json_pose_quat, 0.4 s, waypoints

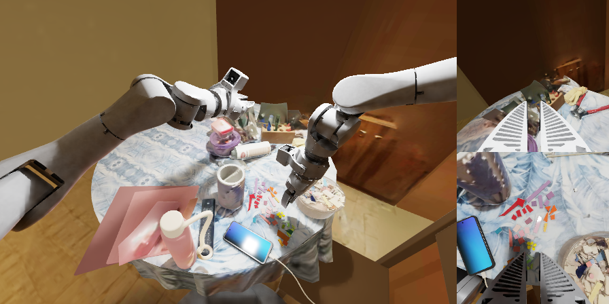R 422 -188 94, 7 5 -100, 59 -80 0, 25. L 679 -52 344, 79 -50 -36, -60 -73 -32, 23. Base. Camera 57 24 647, 75 -1 -66, -1 -100 1
{"right": {"position": [0.422, -0.188, 0.094], "rotation": [0.013, -0.949, -0.313, -0.040], "gripper": 0.025}, "left": {"position": [0.679, -0.052, 0.344], "rotation": [0.059, 0.741, -0.363, 0.562], "gripper": 0.023}, "base": [0.000, 0.000, 0.000]}

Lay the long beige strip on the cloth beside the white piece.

{"right": {"position": [0.472, -0.255, 0.119], "rotation": [0.006, -0.928, -0.372, -0.027], "gripper": 0.024}, "left": {"position": [0.678, -0.053, 0.343], "gripper": 0.024}}
